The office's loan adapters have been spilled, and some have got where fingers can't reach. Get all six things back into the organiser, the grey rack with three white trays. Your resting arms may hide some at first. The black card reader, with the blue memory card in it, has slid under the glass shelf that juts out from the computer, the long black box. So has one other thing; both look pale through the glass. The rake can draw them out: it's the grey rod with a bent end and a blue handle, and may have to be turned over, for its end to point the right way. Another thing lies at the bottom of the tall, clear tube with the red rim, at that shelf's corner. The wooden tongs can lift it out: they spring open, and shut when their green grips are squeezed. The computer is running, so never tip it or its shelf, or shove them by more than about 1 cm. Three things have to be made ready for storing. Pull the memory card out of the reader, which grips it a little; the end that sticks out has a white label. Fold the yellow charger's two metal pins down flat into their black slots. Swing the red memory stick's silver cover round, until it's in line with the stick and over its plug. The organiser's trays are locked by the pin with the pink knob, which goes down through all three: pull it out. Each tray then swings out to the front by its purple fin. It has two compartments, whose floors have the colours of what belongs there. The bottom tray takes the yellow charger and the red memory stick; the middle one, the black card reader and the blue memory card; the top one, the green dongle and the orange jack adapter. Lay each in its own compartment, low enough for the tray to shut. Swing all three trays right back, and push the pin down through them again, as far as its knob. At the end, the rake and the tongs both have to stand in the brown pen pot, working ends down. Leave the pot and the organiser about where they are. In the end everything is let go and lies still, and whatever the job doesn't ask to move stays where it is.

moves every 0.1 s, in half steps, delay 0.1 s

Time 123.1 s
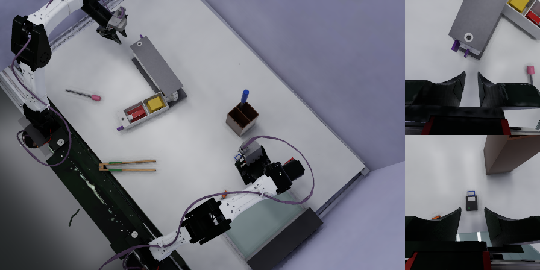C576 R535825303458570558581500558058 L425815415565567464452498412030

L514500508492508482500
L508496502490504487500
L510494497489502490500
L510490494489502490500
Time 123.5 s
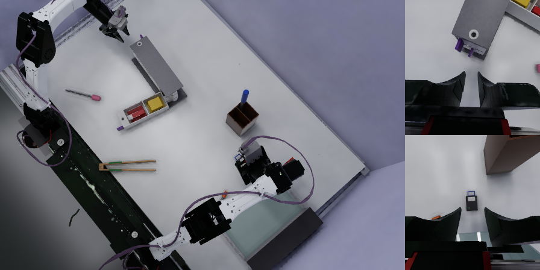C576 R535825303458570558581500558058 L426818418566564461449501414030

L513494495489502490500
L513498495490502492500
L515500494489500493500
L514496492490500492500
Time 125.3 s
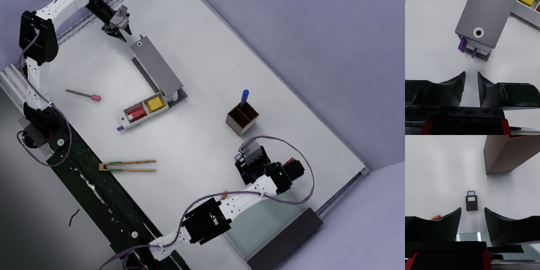C576 R535825303458570558581500558058 L428820420567563461449502414030

L506490490493500495500
L506490490493500495500
L506490490493500495500
L506490490493500495500
L504490491494500497500
L504492491494500497500
L504492491494500497500
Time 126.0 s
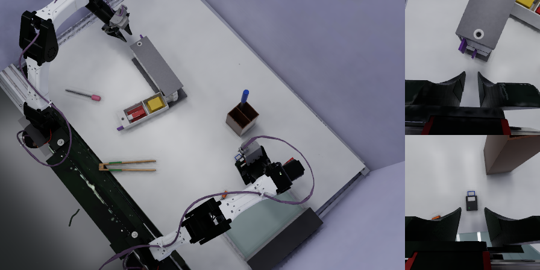C576 R535825303458570558581500558058 L428820419568562460449502414030

L502492492494500497500
L502494492495500499500
L502494492495500499500
L501494490495500499500
L513498483493500500500
L524504477493500500500
L523504480495500499500
L526508473495500499500
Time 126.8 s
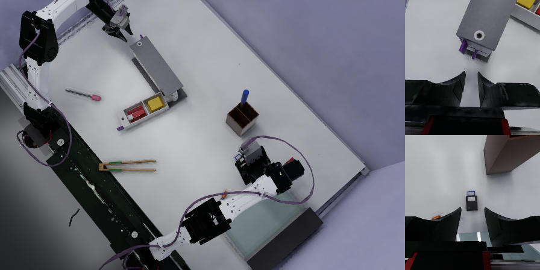C576 R535825303458570558581500558058 L429820419568562460449502414030

L525508471495498499500
L518504475495498499500
L519494477
L519486482
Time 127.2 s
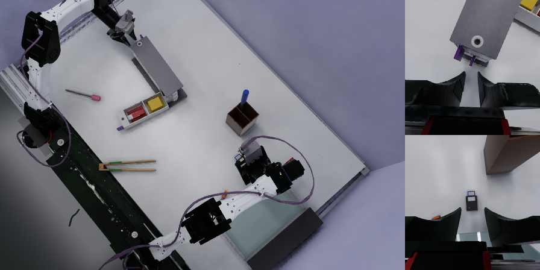C576 R535825303458570558581500558058 L432824416567562459448499415030

L517486481
L517482478
L517480478
L517478478
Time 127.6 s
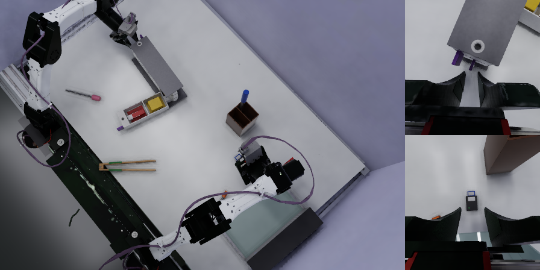C576 R535825303458570558581500558058 L434826415567562458448498414030

L515472482
L511466487501498495500
L508464490501498495500
L504466491501498495500
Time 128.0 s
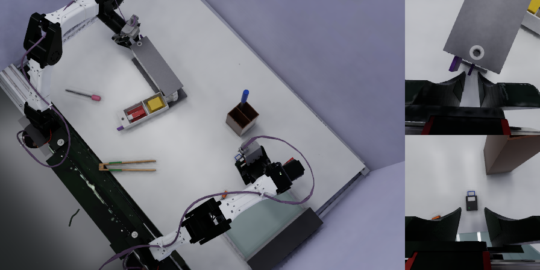C576 R535825303458570558581500558058 L436827413567562458448498414030

L503466489501500495500
L503468489501500495500
L503466489
L503468489501500495500
L503468489501500495500
L503468489501500495500
L503468489501500495500
L503466489501500495500
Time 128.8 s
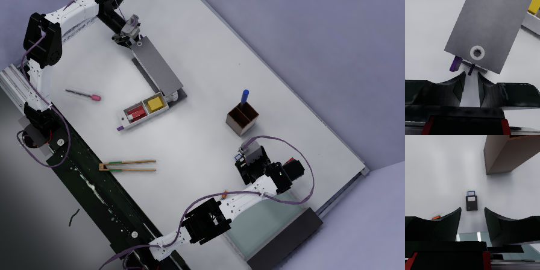C576 R535825303458570558581500558058 L436827413567562459449498414030

L504470491
L505478493
L502492492
L500498493
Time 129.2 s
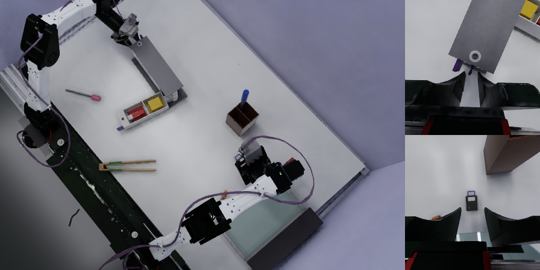C576 R535825303458570558581500558058 L436823413568561460449501414030

L500498493
L500498493
L500498493
L500498493
L501496495
L501496495
L501496495
L501498495
L501498495
L500498496
L500498496
L500498496
L500498496
L499498498
L501496497
L499496498
R499518498498498501500 L500498496499500498490
R499536498500494500500 L502500492499502498490
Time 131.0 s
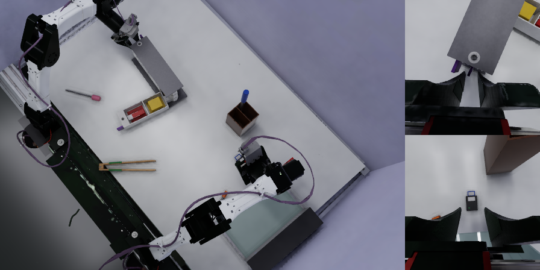C576 R535825303458570558581500558058 L436823412568560459449500414029

R500554496498492501500 L494500485499500498492
R499572494498490501500 L489498481500498500500
R499570494498492504500 L481496476500494500500
R498562492498494504500 L480494477500492500500
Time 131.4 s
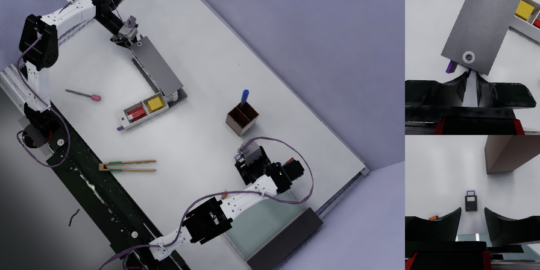C576 R535830303457570558580499560058 L434824409569560459449499414021

R499546494 L478496478503490501500
R499536494 L476496479503488501500
R499532494 L474498476501488502500
R499530494 L473498474499486503500
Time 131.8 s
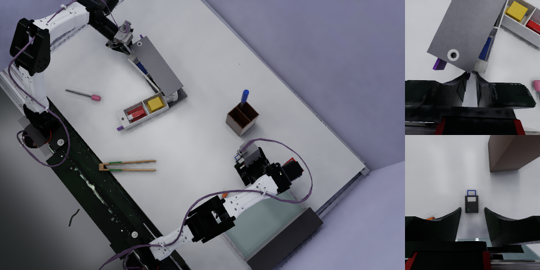C576 R535832303457569557579499561058 L431823405570560462452500412020

R499528494 L473498470499486503500
R499528494 L474500467499484503500
R499528494 L472500463502484503500
R499528494 L473500462502482503500
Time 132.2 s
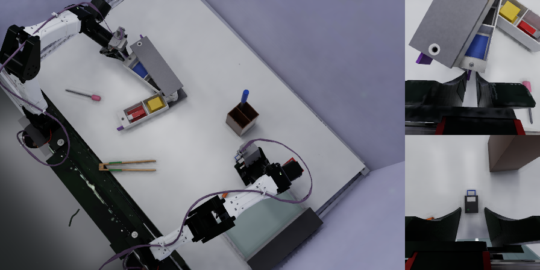C576 R535832303457569557579498561058 L425823398572561466459498409020

R499526494 L473500458502480503500
R499528494 L474502455503480505500
R498528492 L476506451503478505500
R499526494 L478508450504476507500
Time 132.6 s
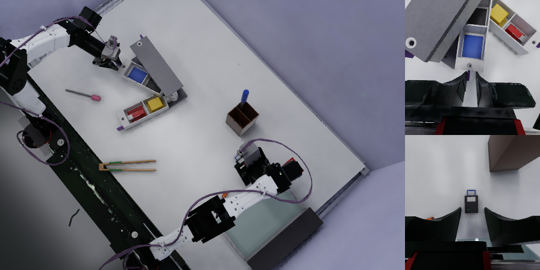C576 R535832303457569557579498561058 L421822389574561471465498406020

R498528492 L481508448504474507500
R499526494 L484508449505474509500
R498528492 L488510452505472509500
R498526492 L492510454505470509500
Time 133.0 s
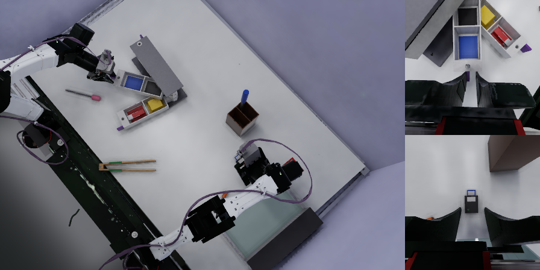C576 R535832303457569557579498561058 L417822377575562478473498404020

R498528492 L496510454504470507500
R499528494 L499510454502468508500
R499528494 L503510454502466508500
R498528492 L507508457502464508500
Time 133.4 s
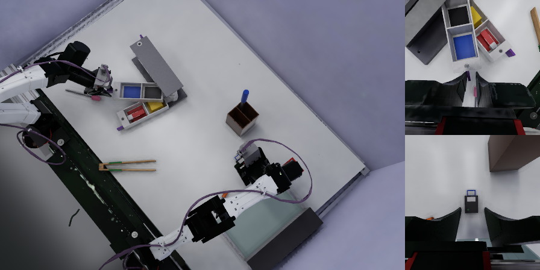C576 R535832303457569557579498561058 L416822364576563484480498402020

R498526492 L511508459502460508500
R498526492 L513508462502458508500
R498528492 L517510469502456508500
R498528492 L519510477502456508500
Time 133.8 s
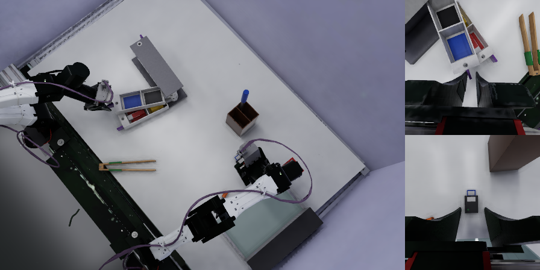C576 R535832303457569557579498561058 L417822351575565489487498401020

R498526492 L522508487504456507500
R498528492 L525506492505456504500
R498528492 L527504498505460501500
R498528492 L531502501507462500500
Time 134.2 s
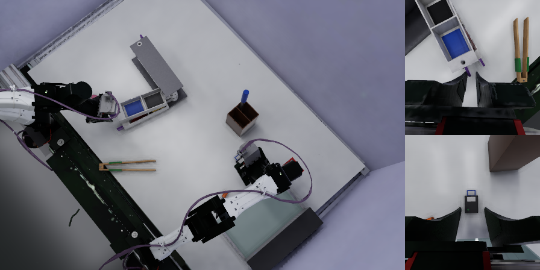C576 R535832303457569557579498562058 L418823341573569496497496400020

R498526492 L533500504508464498500
R498526492 L538494501508466498500
R499526494 L537486511508472493500
R499524494 L537478520508476490500
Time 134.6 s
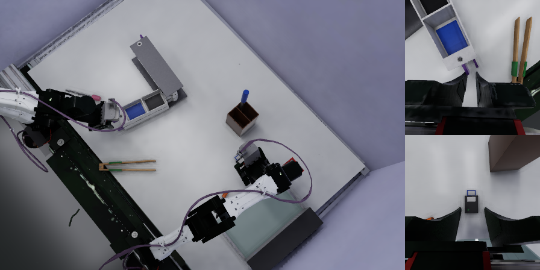C576 R535833303457569557579498562058 L418827337569573501505497400020

R499524494 L532450527508480486500
R499522494 L527428526510482485500
R499522494 L526432524509486488500
R499522494 L516432523510486489500
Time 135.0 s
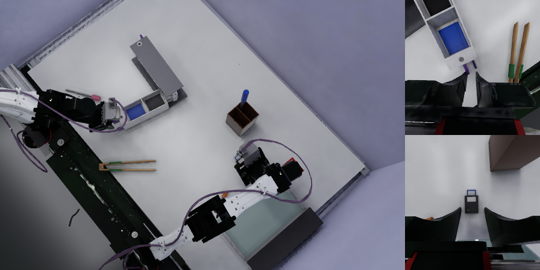C576 R535833303456569557579499562058 L419823337570571503508495400020

R499520494 L509444523510488497500
R499516494 L504448523511488498500
R500512496 L510456524511488496500
R500512496 L510460524511488496500
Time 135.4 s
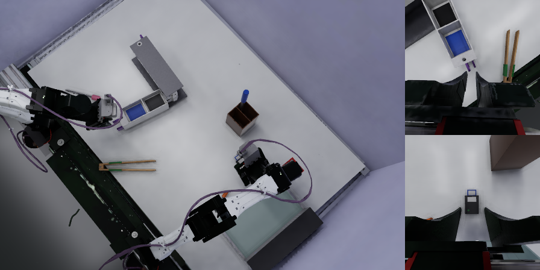C576 R535834303456569557579499562058 L419816337572570503508495400020

R500512496 L510466524510488497500
R500512496 L511462523510488497500
R500512496 L516460523510488494500
R500512496 L516462523510488494500
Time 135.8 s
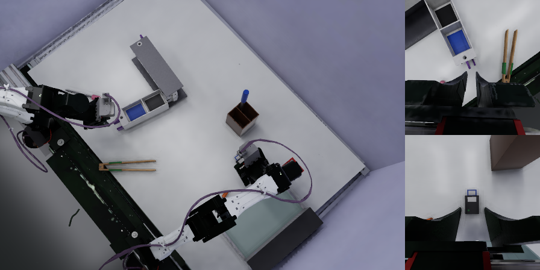C576 R535834303456569557579499562058 L418813337571571503509495400020

R500512496 L514464524510488494500
R500512496 L514464524510488494500
R500508496 L516462523509488492500
R500504496 L519466524509488492500
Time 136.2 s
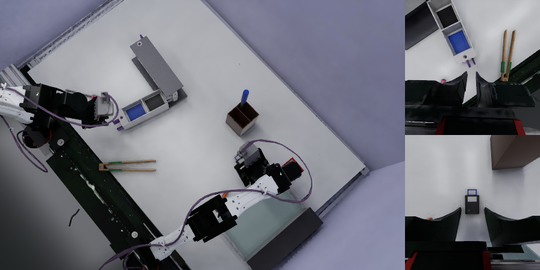C576 R535835303455569557579500562058 L417811337570571503508495400020

L519472524510488494500
L520476523510488494500
L520476523510488494500
L523476524511488491500
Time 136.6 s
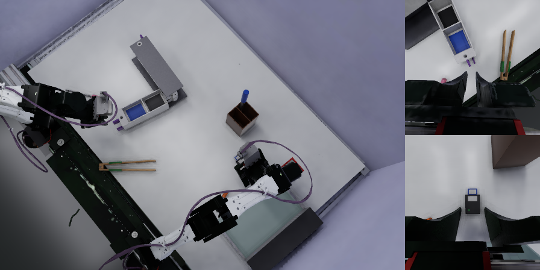C576 R535836303455569557579500562058 L416810337570571503509495400020

L523476524511488491500
L523476524511488491500
L523476524511488491500
L524476525511488491500
L524476525511488491500
L524476525511488491500
L524476525511488491500
L524476525511488491500
L522478522509488492500
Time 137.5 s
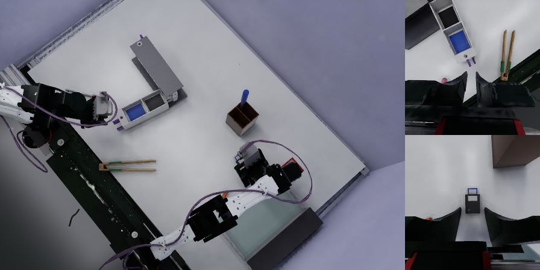C576 R535836302455570556579500562058 L417809337571571505510497401020

L517484518508490493500
L513490514504494495500
L510494508502496496500
L509494507
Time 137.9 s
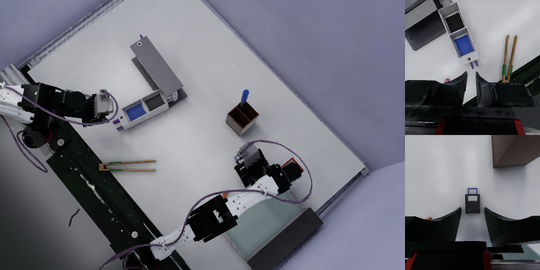C576 R535836302455570556579500562058 L418808339571570508512499401020

L509494504
L509494504
L509494507
L509494507
L509494507
L509494504
L509494504
R498500501500500500465 L507494505
R498500501500500500465 L509494507
R500500500500500500475 L509494507
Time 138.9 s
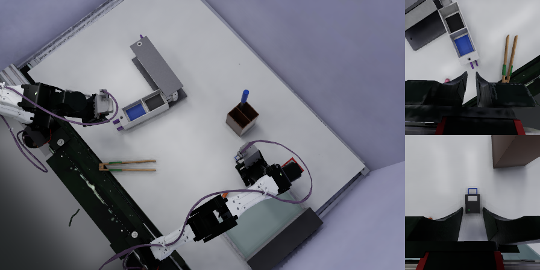C576 R535836302455570556579500562036 L418808339571570508512499401020

R500500500500500500488 L509494507
R498498501500500500488 L507494505
R500500500500500500488 L509494504
R485474502 L519488501501506490505
R469448507 L528482497498516485505
R460430507500498500490 L535478493496522481500
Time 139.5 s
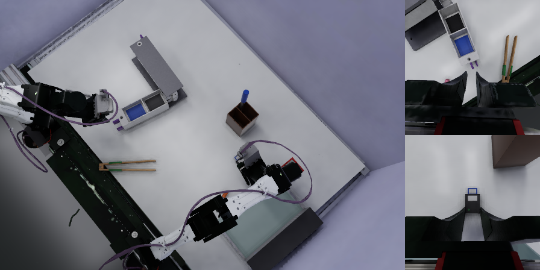C576 R534835302455569556579501562036 L419807339573568507511498401024

R440426512502496499490 L539478491498528480506
R423428522502496496490 L538480485497532479506
R403440524502494499490 L538482482497534479500
R435454527502496496490 L529490486498528485500
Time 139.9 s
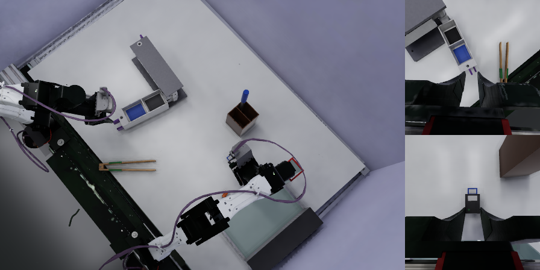C576 R525829301453570554577503563036 L423804338578562499503495400029

R445460530506498494490 L528496484499530487505
R444464528506500494490 L527498482498532485505
R425464526504500495490 L531496482497534483500
R444460531508498493490 L524500486497528488500
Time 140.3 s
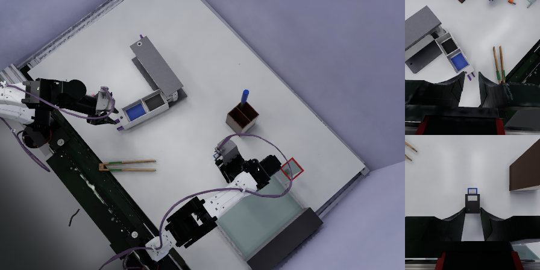C576 R514826302450570552576505565036 L427801337582556489491494401034

R444456535509498492490 L522504482497528488510
R442460532508500493490 L524504481498530485510
R424464528507500496490 L528502481496534481507
R441464530507498496490 L521506485498528485500
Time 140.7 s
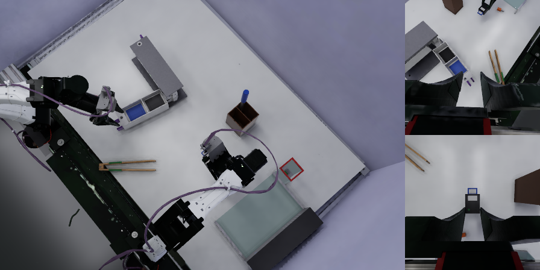C576 R502822305449570550574505568036 L432799335584549478479493403043

R442460532509498495490 L522508482498530485500
R442462532509500495490 L523508480497532483500
R424464528505500497490 L527508479496534481500
R439464526507500496490 L519512484496528486500
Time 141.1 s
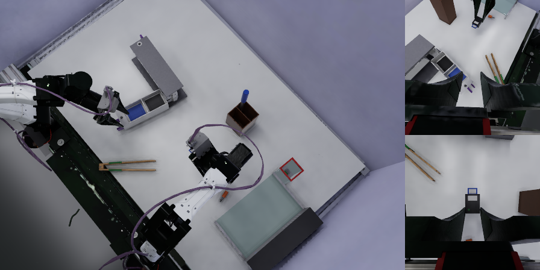C576 R493819306449570549572504569036 L436798334584544469469492405043

R441462530507500496490 L521512481498530485500
R441466530507502496490 L526512478497532483500
R427466529505500497490 L534516475496534481500
R440468528508500498490 L524516481498526485500
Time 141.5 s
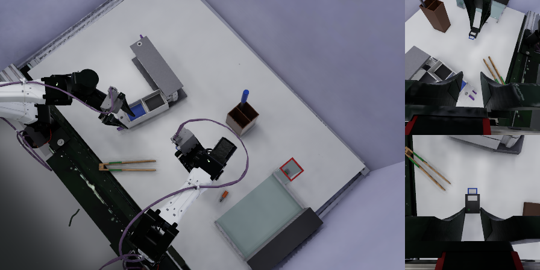C576 R482816308447571548570505571036 L440799332583539459458492409043

R443464529510500497490 L524514481498528480500
R449468528508504498490 L522512482498526480500
R444470528508502498490 L524518481496528481500
R443468529508500498490 L519524484498524485500
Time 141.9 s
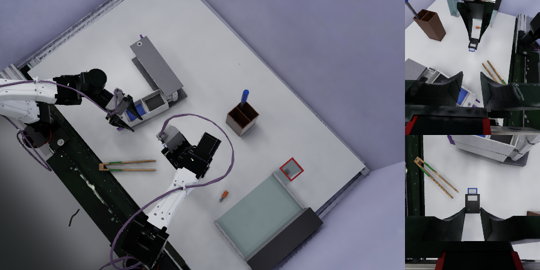C576 R472813309447571546569505572036 L445801330580532450449494414043

R458470527510502497490 L511516487498522485500
R479476524508504498490 L511514487498522485500
R492482521508504498490 L509516488499522487500
R499484519508504498490 L509520488498520489500
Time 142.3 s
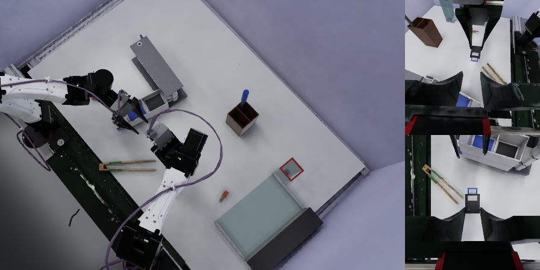C576 R465811310446571546568505573036 L450803328577526442441495419043

R499484519510502497490 L507516489498518489500
R499484519510502497490 L508510490499518487500
R499484519510502497490 L509508492499518487500
R499484519510502497490 L509508492499518487500
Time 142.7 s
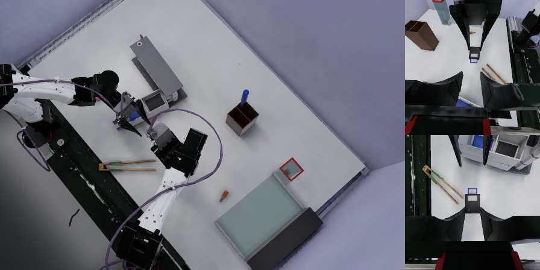C576 R465811310446571546569505572036 L451805326574524438437496423043

R499484519510500497490 L506504494500514488500
R498484520510500497490 L503496498500510488500
R498484520510500497490 L500492500501508490500
R499484519510500497490 L500494500500508493500
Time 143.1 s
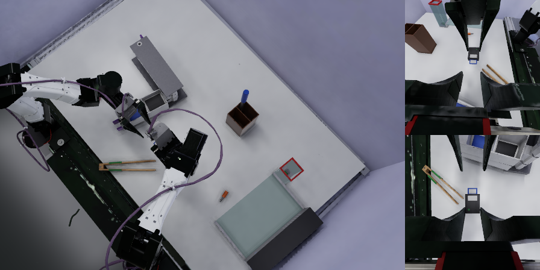C576 R466811310446571546569506572036 L453806326573521435434497425043

R498484520510500497490 L498498501501506495500
R498484520510500497490 L498500501501506497500
R498484520510500497490 L497500502501504497500
R498484520510500497490 L497500502501504497500
R498484520510500497490 L497502502
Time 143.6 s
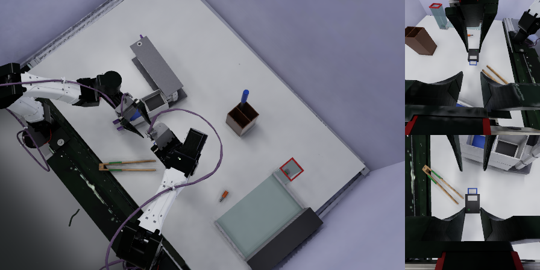C576 R466811311446571546569505572036 L453805325572520434433498426043

R498484517510500497490
R501486513510500497490
R503488510508502498490
R501490506 L497502502501504497500
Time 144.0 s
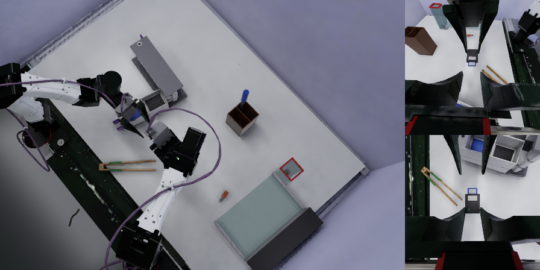C576 R465810312447570548569503573036 L453805325572520434433498426043

R502494503
hold
hold
hold
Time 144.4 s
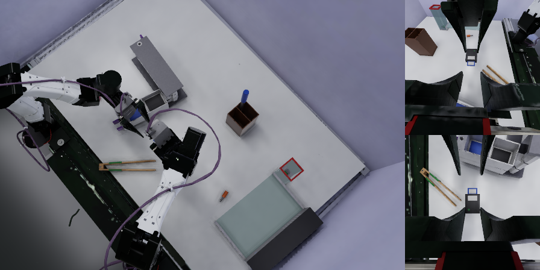C576 R465809313448570549569501572036 L453805326572520433432498426043

L498504501
hold
hold
hold
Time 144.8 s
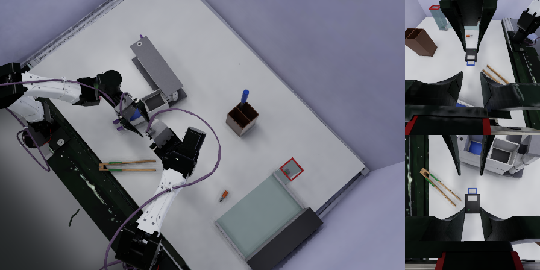C576 R465809313448570549569501572036 L453805326571520433432499427043

hold
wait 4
L508506493
L516510488
L524512481
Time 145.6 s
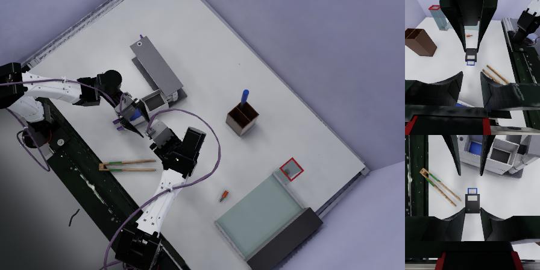C576 R465809313448569550569501572036 L453806326571520433432499427043

L530508480
L528496481501500497500
L530490487
L527492491
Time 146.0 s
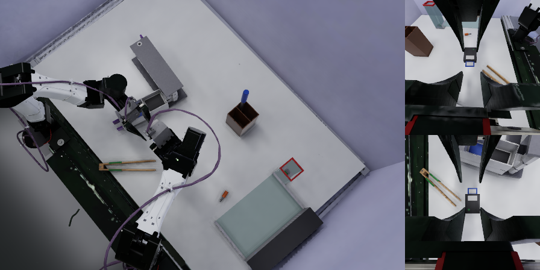C576 R465809313448569550569501572036 L455809323570520431430498429043

L526496489
L523498489
L522494487
L523490489
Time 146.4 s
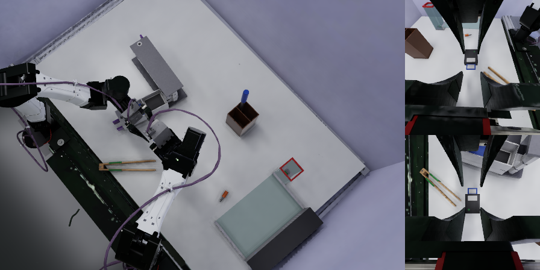C576 R465809313448569550569501572036 L457810322569520431429499429043

L520488491
L517490493
L514492496498494501500
L511492496
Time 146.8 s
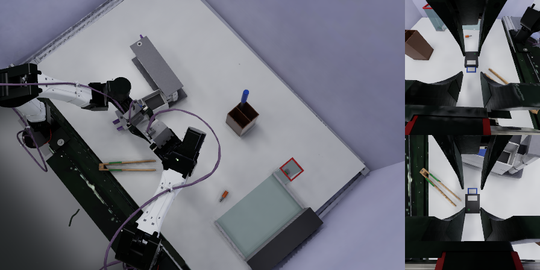C576 R465809313448569550569501572036 L459809321570520431430500429043

L511492496
L511492496
L511492496
L511492496
L511492496
L511492496
L510492497
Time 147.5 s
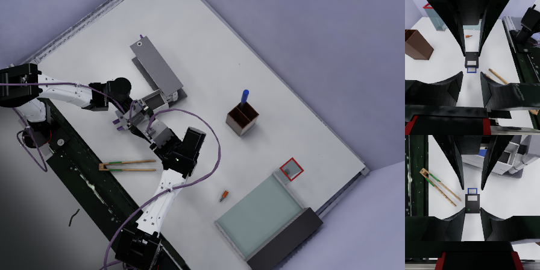C576 R465809313448569550569501572036 L459809321570520431430499428043

L506496499
hold
hold
hold
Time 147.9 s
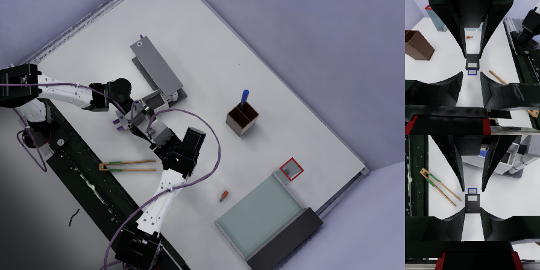C576 R465809313448569550569501572036 L460809321571520432431499427043

hold
L499500498502500499491
L497500499502500499491
L497500499502500499470
L497500499500500500476
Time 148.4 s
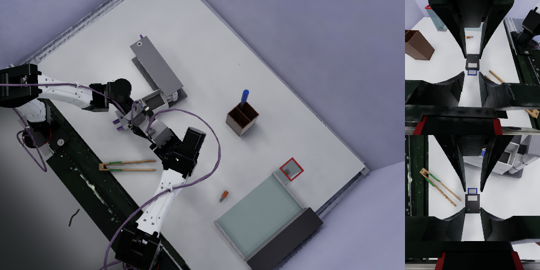C576 R465809313448569550569501572036 L460809321571520433431499427029

L497500499500500500483
L498500501502500499489
L498500501502500499489
L498500501502500499489
L491500508
L484500516
L475500521
L468502524
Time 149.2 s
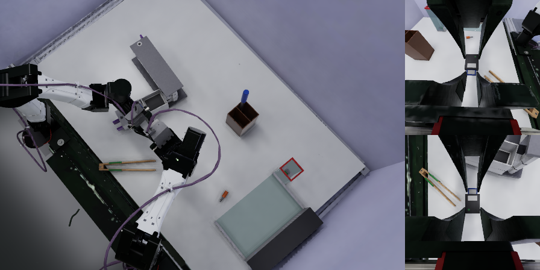C576 R466809313448570550569500572036 L460809321571520432431498428023

L462502529
L458502531
L461500528
L464500526
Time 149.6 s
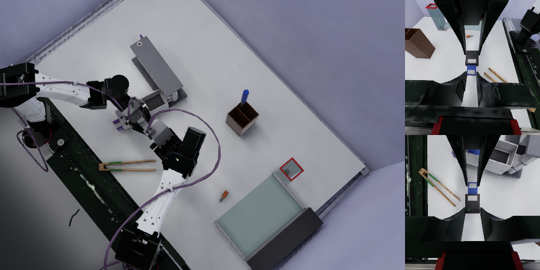C576 R466809313448569550569500572036 L457808324571519432431498428023

R496502498 L467500522
L463502517
L459506510
L458506508499506503490
